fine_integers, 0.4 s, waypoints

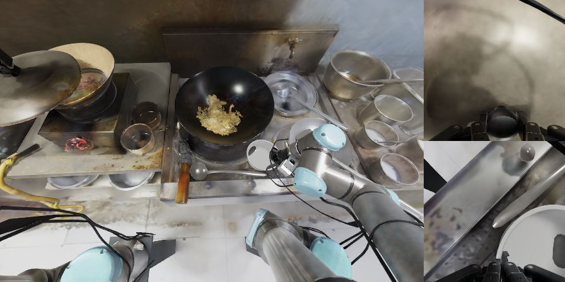R 330 -288 62, 12 12 -99, 70 70 17, 3. L 572 646 377, 34 0 -94, 1 100 0, 41. Camera 80 4 753, 48 -3 -88, -4 -100 1
33020,-28793,6243,11737,28367,2452,316,57196,64620,37660,94,27956,25,4061

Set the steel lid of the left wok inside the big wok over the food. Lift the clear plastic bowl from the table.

31239,-33329,18766,11730,28334,2446,1,58227,49886,41489,1179,27800,-179,52
